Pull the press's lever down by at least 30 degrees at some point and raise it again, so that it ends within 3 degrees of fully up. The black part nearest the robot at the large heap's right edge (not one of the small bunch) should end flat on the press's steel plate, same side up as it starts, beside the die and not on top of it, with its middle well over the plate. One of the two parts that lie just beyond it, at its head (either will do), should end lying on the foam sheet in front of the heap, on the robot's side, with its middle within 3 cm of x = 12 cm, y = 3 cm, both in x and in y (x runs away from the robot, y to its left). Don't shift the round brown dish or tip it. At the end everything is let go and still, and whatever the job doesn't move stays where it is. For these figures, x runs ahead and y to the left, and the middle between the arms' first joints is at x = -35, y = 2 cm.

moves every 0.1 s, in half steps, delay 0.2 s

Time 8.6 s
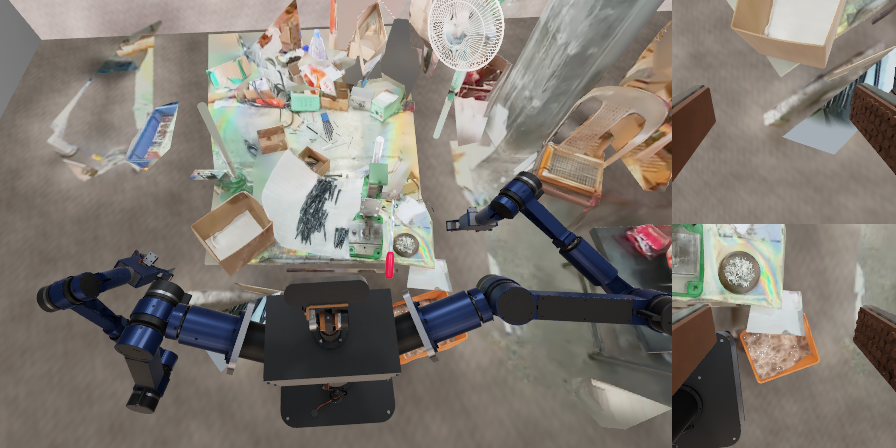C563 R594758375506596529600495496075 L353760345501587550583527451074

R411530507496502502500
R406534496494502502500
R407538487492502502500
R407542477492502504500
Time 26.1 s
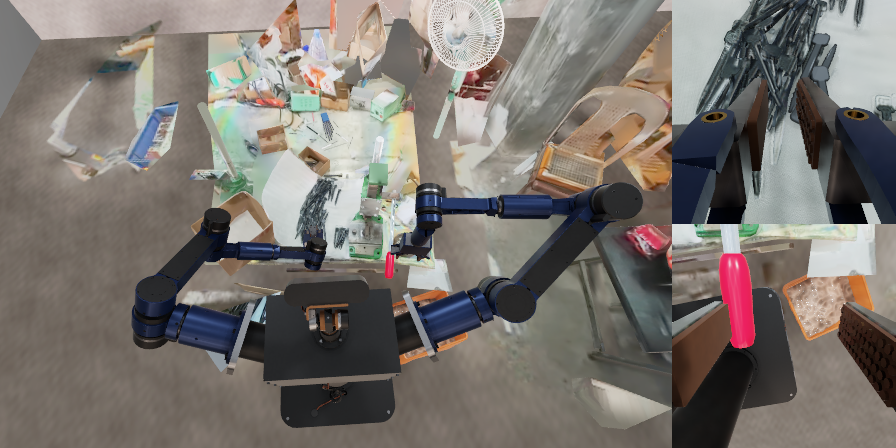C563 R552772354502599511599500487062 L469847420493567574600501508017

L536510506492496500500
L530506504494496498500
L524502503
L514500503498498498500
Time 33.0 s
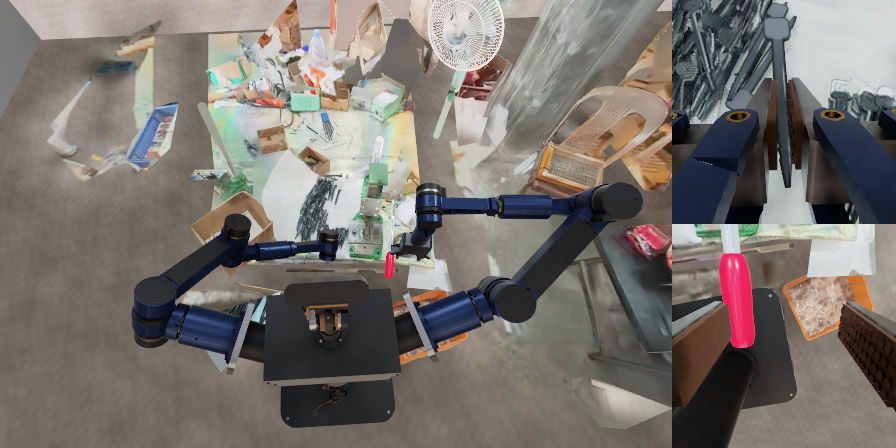C563 R552772354502599511599500487062 L481852421496572569600499507005

L530480494500508498500
L531480492500508498500
L529482492500508498500
L524484493500508498500
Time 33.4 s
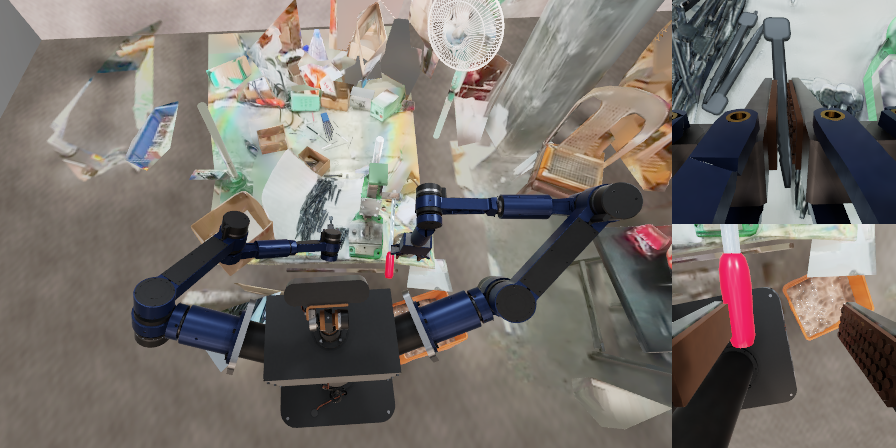C563 R552772354502599511599500487062 L488847419502572569600497500005

L518488495500506498500
L518490497500506498500
L524488495500508498500
L520490495500506498500
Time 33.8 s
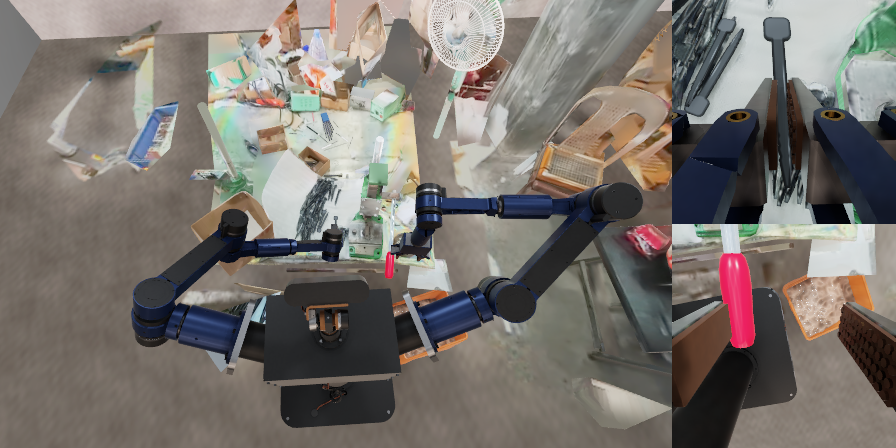C563 R552772354502599511599500487062 L492845418506572569600496495005

L518492495500506498500
L522492493500508498500
L520492495
L520494495500506500500
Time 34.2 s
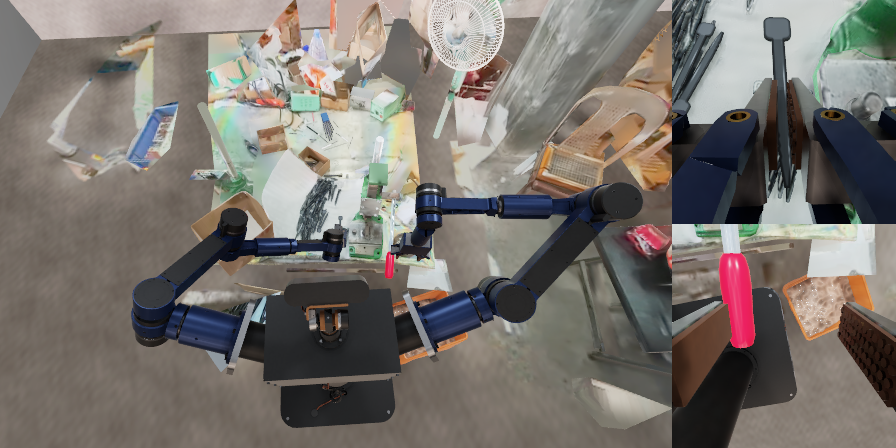C563 R552772354502599511599500487062 L497843417511572568599494490005

L525496491498508498500
L518496493
L518496495500506500500
L524498493500508500500
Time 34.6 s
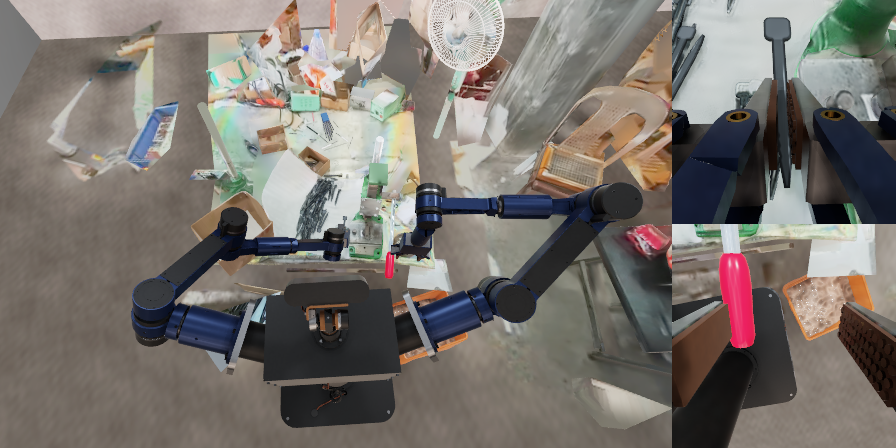C563 R552772354502599511599500487062 L500842416514573567599493487005

L520498495
L518498495500506498500
L524498493500508498500
L518498495
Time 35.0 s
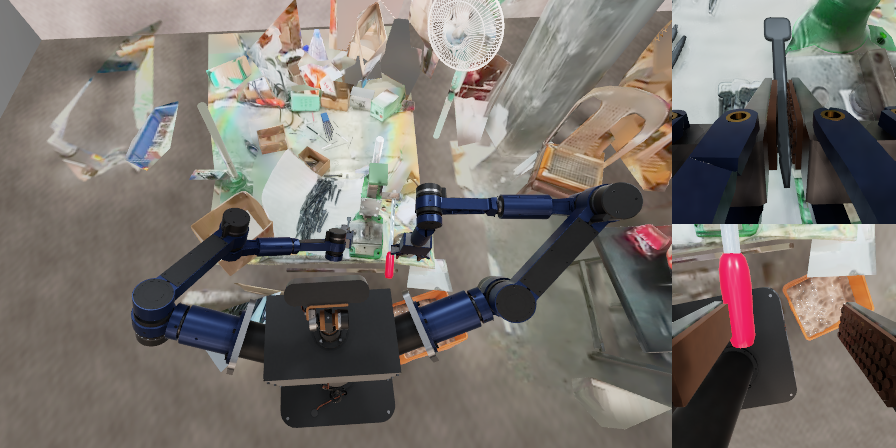C563 R552772354502599511599500487062 L505841415518573566598493482005

L520498493500506498500
L524500493500508498500
L516500497500506498500
L520502493500506498500
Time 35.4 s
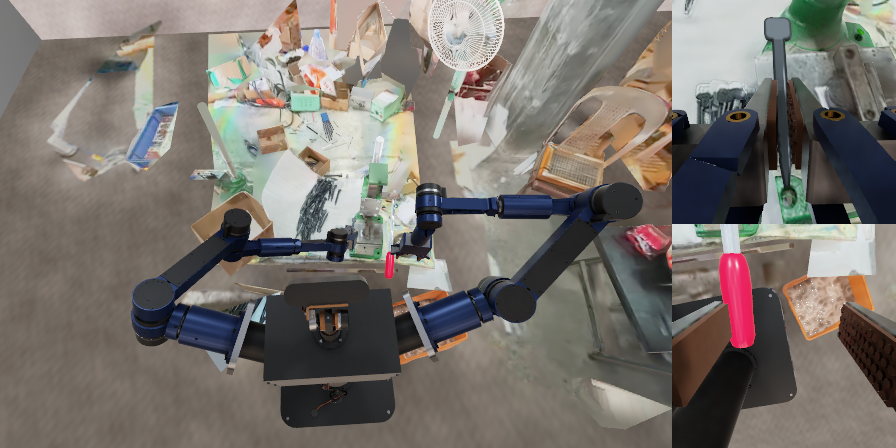C563 R552772354502599511599500487062 L510841413522572566597492477005

L522504493500508498500
L516502495
L508506496
L512510497
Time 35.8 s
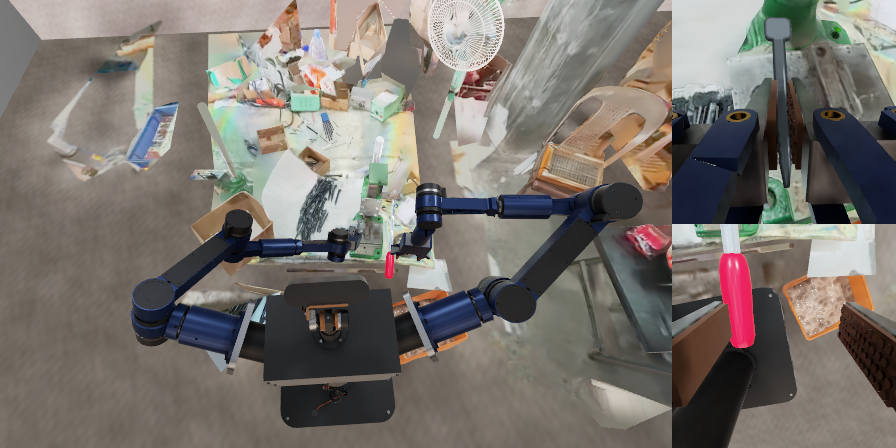C563 R552772354502599511599500487062 L514841413526572565596490472005

L510516497
L506520496
L502524496
L502524498
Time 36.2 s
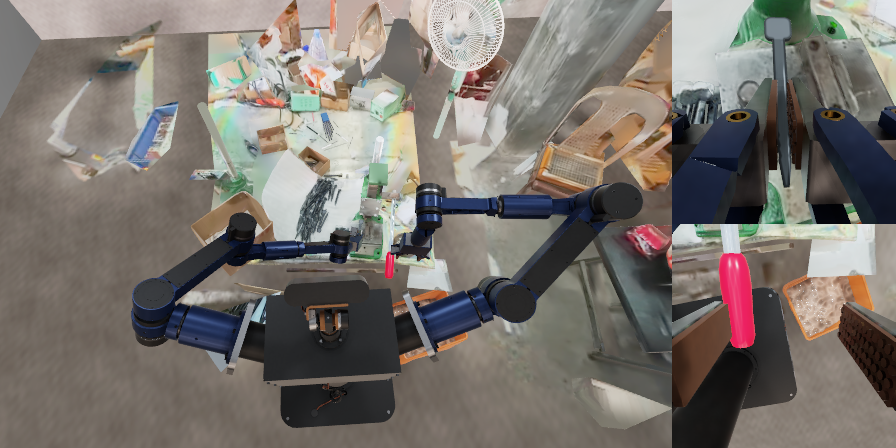C563 R552772354502599511599500487062 L516844412526572565596490472005

L500520498
L500514498
L500510500
L500506500
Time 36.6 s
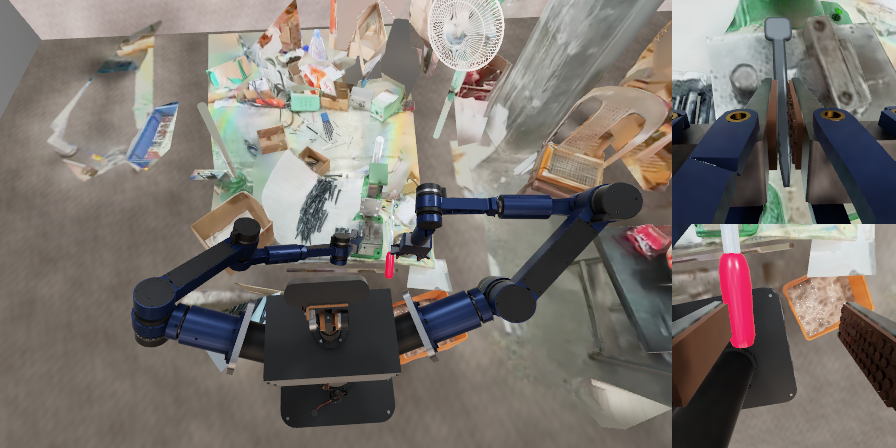C563 R552772354502599511599500487062 L516848412526572565596490472005

hold
hold
L500500500500500500510
L500500500500500500510
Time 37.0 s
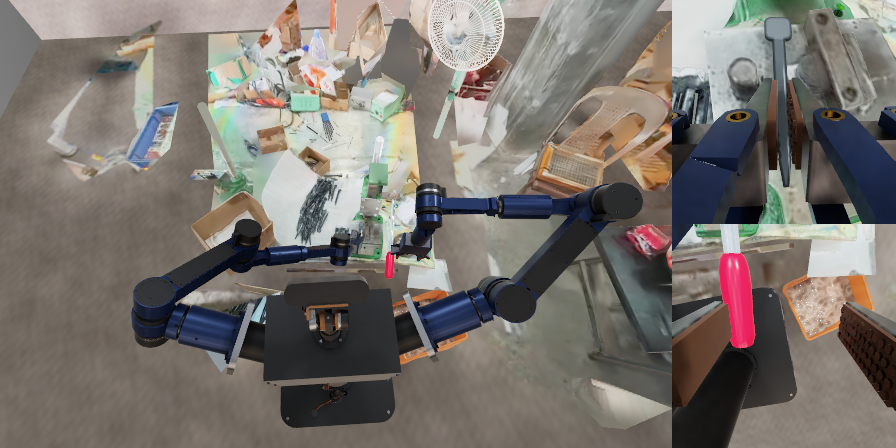C563 R552772354502599511599500487062 L516849412526572565596490472005

L500500500500500500508
hold
hold
hold
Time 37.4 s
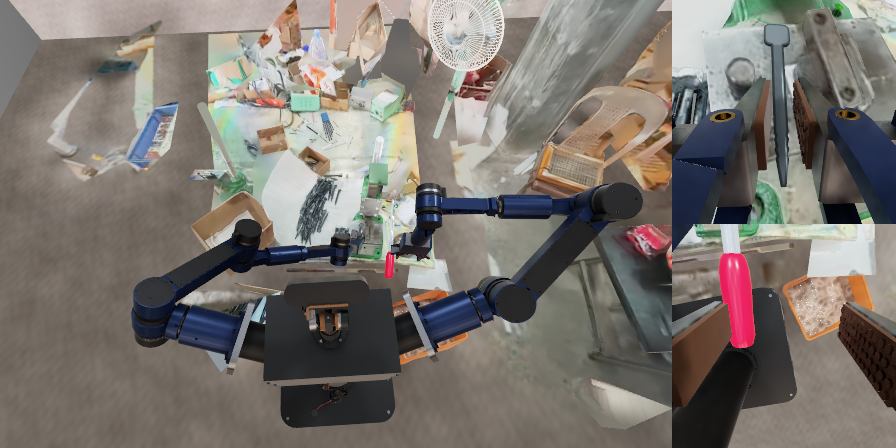C563 R552772354502599511599500487062 L517849412527572564595490472013

hold
L500490500
L500480500
L496464498
L490452497
L476448501
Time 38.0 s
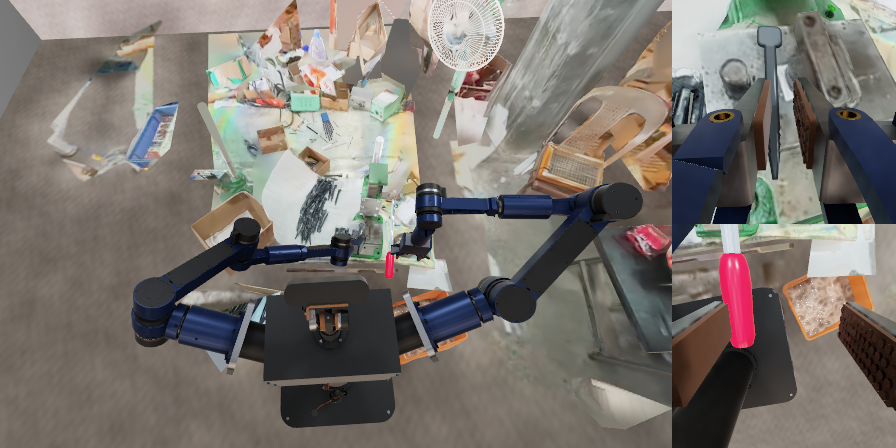C563 R552772354502599511599500487062 L517845410527572564595490471013

L462448502
L474470502
L492492504
hold
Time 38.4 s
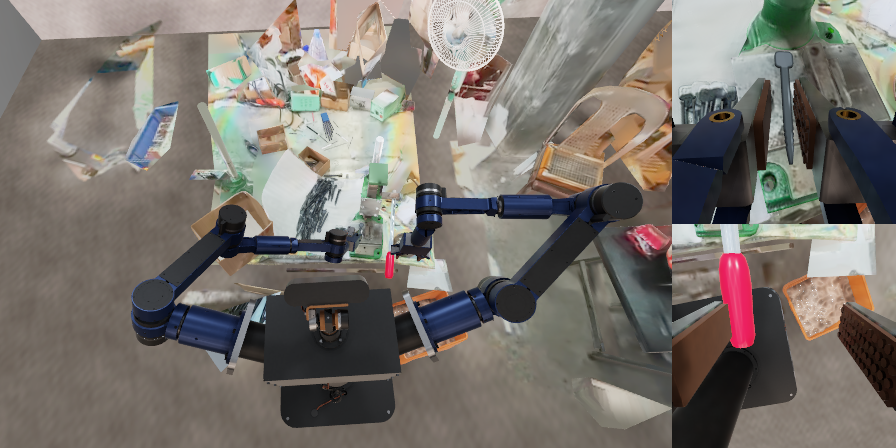C563 R552772354502599511599500487062 L511836411527572564595490471013

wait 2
L492506504498500502500
L469524512494502508500
L440544525489504515500
L418558533485504517500
